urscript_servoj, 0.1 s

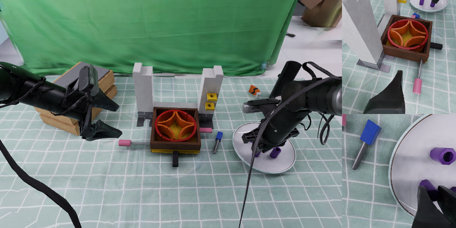R joints 9 104 -61 -4 41 0, 336 -229 43, 10 3 -99, 18 -98 -1, 20. L joints 4 100 -61 -58 62 114, 350 161 133, 19 -75 -64, -97 -24 0, 83. Camera 12 29 517, 69 -2 -73, 1 -100 3
servoj([0.1585, 1.8229, -1.0730, -0.0616, 0.7123, 0.0080]) # right
rq_move(204) # right
servoj([0.0701, 1.7438, -1.0686, -1.0140, 1.0857, 1.9811]) # left
rq_move(40) # left

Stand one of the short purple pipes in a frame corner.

servoj([0.1893, 1.7540, -1.1230, -0.0566, 0.8062, -0.0069]) # right
rq_move(255) # right
rq_move(42) # left
